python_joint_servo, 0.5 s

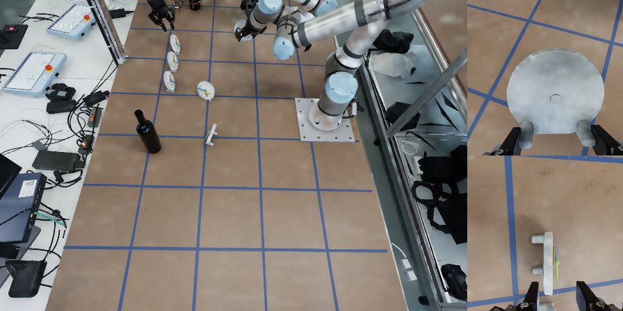R joints 100 -27 21 -70 -86 100, 762 -77 132, -27 3 -96, -96 0 27, 40. L joints -104 -83 -134 -33 66 50, 379 34 182, 23 -47 -85, -92 -38 -4, 70. Camera 449 1126 1008, -3 -48 -88, -100 -2 4
right.servo_j([1.743, -0.474, 0.366, -1.227, -1.501, 1.751])
right.gripper.move(0.040)
left.servo_j([-1.811, -1.440, -2.332, -0.577, 1.150, 0.866])
left.gripper.move(0.070)

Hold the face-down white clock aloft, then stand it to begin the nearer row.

left.servo_j([-1.806, -1.406, -2.377, -0.546, 1.122, 0.801])
left.gripper.move(0.030)
